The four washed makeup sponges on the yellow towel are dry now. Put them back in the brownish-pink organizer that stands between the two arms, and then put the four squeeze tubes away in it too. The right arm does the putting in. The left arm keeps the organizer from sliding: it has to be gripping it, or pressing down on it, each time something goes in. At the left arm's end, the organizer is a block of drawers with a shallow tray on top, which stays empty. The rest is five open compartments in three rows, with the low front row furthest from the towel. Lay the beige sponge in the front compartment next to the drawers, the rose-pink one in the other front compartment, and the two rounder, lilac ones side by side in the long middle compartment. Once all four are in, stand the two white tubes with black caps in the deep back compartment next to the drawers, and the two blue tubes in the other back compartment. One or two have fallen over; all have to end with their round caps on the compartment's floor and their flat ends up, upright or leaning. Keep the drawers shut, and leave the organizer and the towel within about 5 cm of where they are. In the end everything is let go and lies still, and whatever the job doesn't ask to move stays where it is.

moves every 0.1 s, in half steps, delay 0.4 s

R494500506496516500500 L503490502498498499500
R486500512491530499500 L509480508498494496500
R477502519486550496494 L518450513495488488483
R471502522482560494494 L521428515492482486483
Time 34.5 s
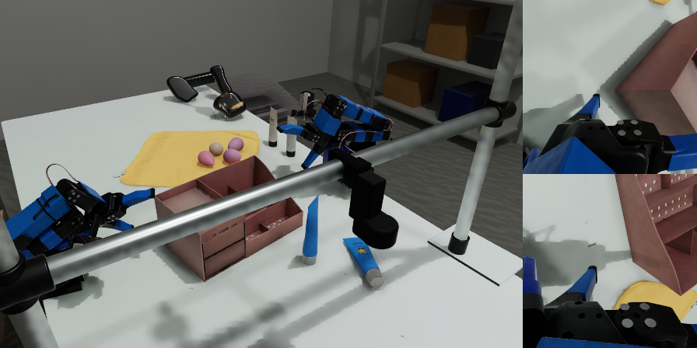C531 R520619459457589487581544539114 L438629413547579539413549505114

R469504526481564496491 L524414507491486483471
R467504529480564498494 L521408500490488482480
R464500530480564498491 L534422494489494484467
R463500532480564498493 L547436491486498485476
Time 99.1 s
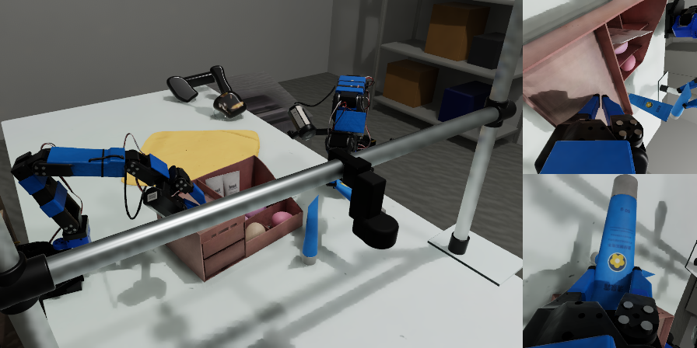C531 R531603413484582445536557574038 L474613410568570520433571481006

R416474564528482556490 L491518499497500510500
R421474563530482555490 L491518499498500511500
R427474561531484553490 L491520499498500511500
R433472556529484557490 L491518499497500510500
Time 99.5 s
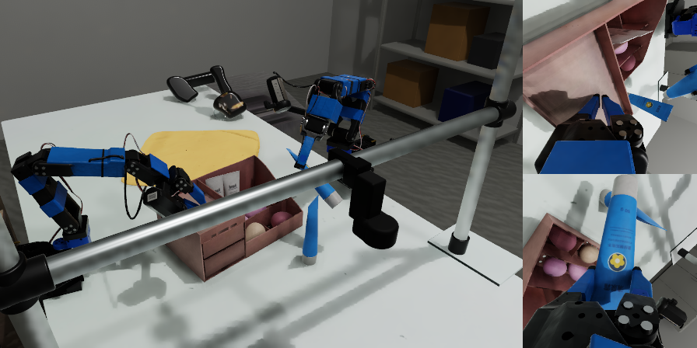C531 R515599424464581453498549587038 L474613410568570520433571481006

R439472552530486559490 L491518499497500510500
R457476542524490558490 L491518499497500510500
R471478534519494555490 L491518499497500510500
R484478523509498545490 L491518499498500511500
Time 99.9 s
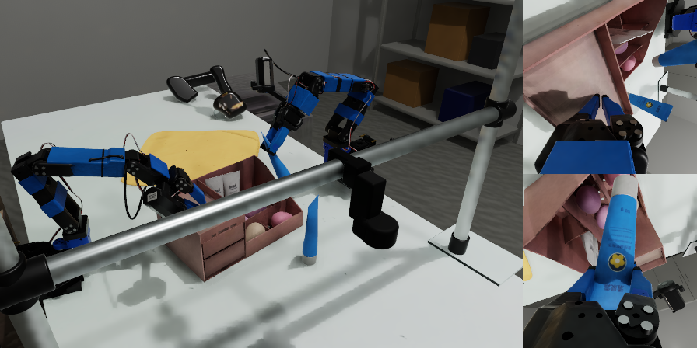C531 R499596437442574465469520593038 L474613410568570520433571481006

R494482515502500532490 L491518499498500511500
R498484508501500519490 L491518499497500510500
R500484504500500512490 L491518499497500510500
R501484503499500509490 L491518499498500511500
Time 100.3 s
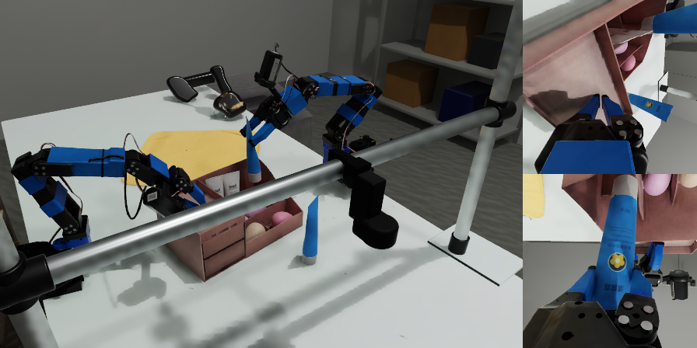C531 R490593444421554470460492591038 L474613410568570520433571481006

R501484503499500509490 L491518499498500511500
R501484503499500509490 L491518499497500510500
R501484503499500509490 L491518499497500510500
R501490503 L491518499498500511500
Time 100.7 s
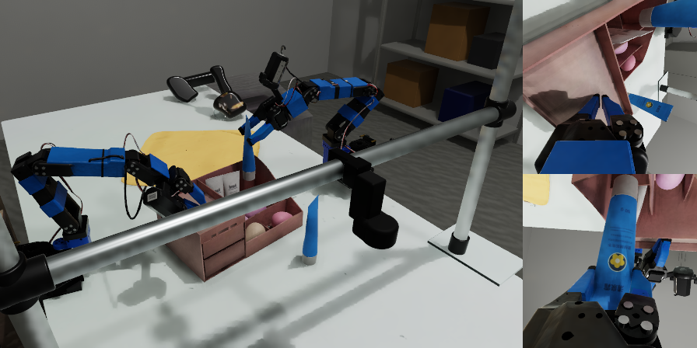C531 R490593445418549471460488591038 L474613410568570520433571481006

R500494500 L491518499498500511500
R500496500 L491518499497500510500
L491518499497500510500
L491518499498500511500
L491520499498500511500
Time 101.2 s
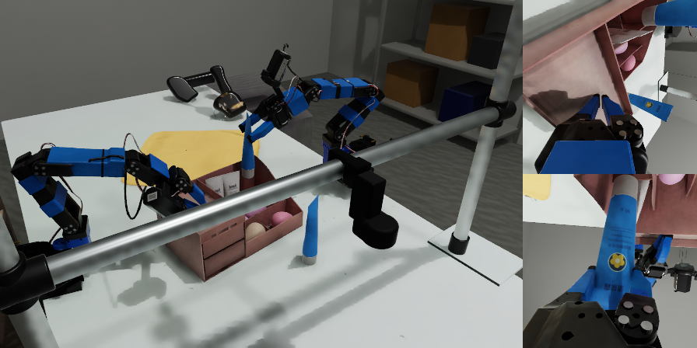C531 R490592445416546471461487591038 L474613410568570520433571481006

L491520499497500510500
R499516495498500499490 L491518499497500510500
R495536488496498495490 L491518499498500511500
R500566488497498494490 L491520499498500511500
R503586490500496496490 L491518499497500510500
R502584489501496494490 L491518499497500510500
